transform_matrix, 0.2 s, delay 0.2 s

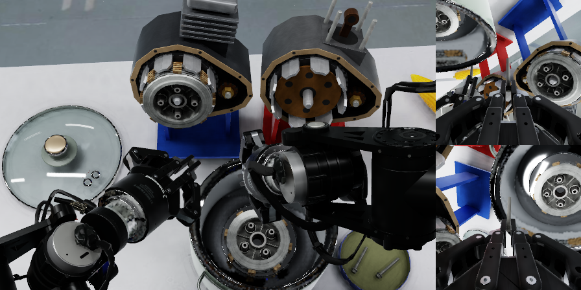R 406 31 201, 35 22 -91, -89 -23 -40, 9. L 408 117 238, 70 -43 -58, 65 72 25, 10. Camera 96 67 902, 46 1 -89, 3 -100 0
right matrix: 0.296 -0.889 0.350 0.406 -0.949 -0.230 0.218 0.031 -0.113 -0.397 -0.911 0.201; gripper: 0.009
left matrix: -0.306 0.647 0.698 0.408 0.548 0.719 -0.426 0.117 -0.778 0.252 -0.575 0.238; gripper: 0.010

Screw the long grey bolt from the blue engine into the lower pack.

right matrix: 0.036 -0.973 0.227 0.385 -0.976 0.015 0.218 0.002 -0.215 -0.229 -0.949 0.177; gripper: 0.000
left matrix: -0.429 0.743 0.514 0.399 0.678 0.641 -0.360 0.098 -0.596 0.194 -0.779 0.232; gripper: 0.000
